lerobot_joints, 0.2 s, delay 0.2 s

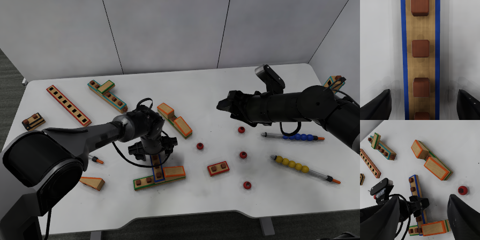R joints 17 79 -54 39 35 9, 326 -126 231, 50 54 -68, -12 -74 -67, 46. L joints -34 118 -74 5 48 -51, 308 81 25, 6 2 -100, 17 -99 -1, 62. Camera -3 8 704, 54 -2 -84, -5 -100 -1
{"right_j1.pos": 17.0, "right_j2.pos": 78.6, "right_j3.pos": -54.2, "right_j4.pos": 39.2, "right_j5.pos": 35.1, "right_j6.pos": 8.8, "right_grip.pos": 46, "left_j1.pos": -34.2, "left_j2.pos": 118.5, "left_j3.pos": -73.5, "left_j4.pos": 5.1, "left_j5.pos": 47.7, "left_j6.pos": -50.7, "left_grip.pos": 63}

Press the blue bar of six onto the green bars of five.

{"right_j1.pos": 17.0, "right_j2.pos": 78.6, "right_j3.pos": -54.2, "right_j4.pos": 39.2, "right_j5.pos": 35.1, "right_j6.pos": 8.8, "right_grip.pos": 46, "left_j1.pos": -33.9, "left_j2.pos": 118.5, "left_j3.pos": -73.3, "left_j4.pos": 5.4, "left_j5.pos": 47.2, "left_j6.pos": -51.2, "left_grip.pos": 4}
